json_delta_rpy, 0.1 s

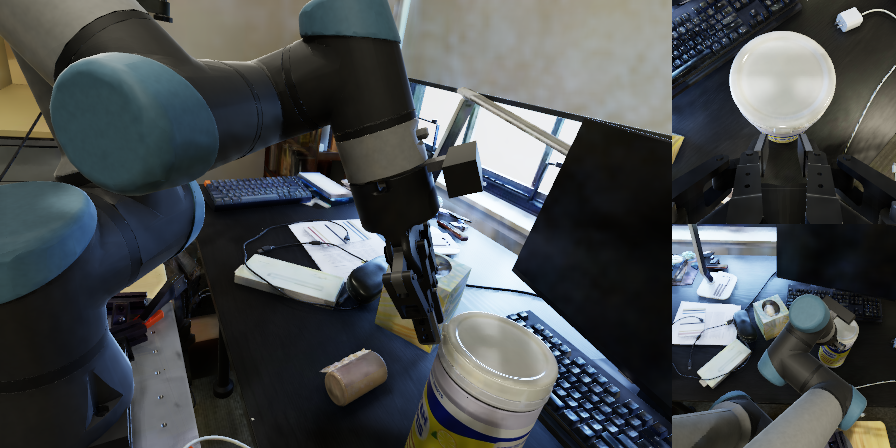R 344 -153 218, 31 -34 -89, -73 -68 0, 28. Camera 85 -367 448, 48 77 -41, 87 -46 14

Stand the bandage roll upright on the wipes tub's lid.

{"arm": {"position": {"x": -1.9, "y": 6.5, "z": 16.1}, "rotation": {"roll": 0.3, "pitch": 1.1, "yaw": 1.2}, "grip": 0.80}}
